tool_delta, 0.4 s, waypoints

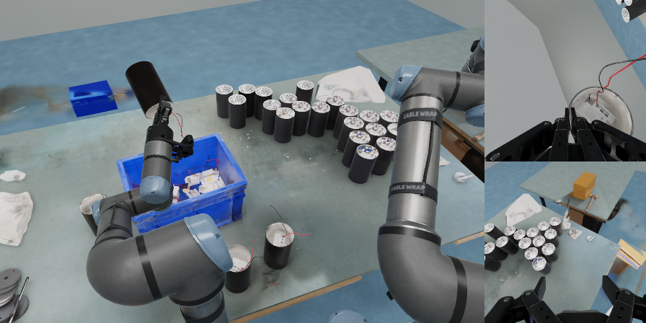R 601 529 756, 31 81 49, 81 4 -59, 88. L -241 579 834, -5 -27 96, -47 85 21, 6. Camera 1103, 0 71 70, 100 0 0

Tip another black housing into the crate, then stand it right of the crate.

R500500500500500500500 L490487518542510537494
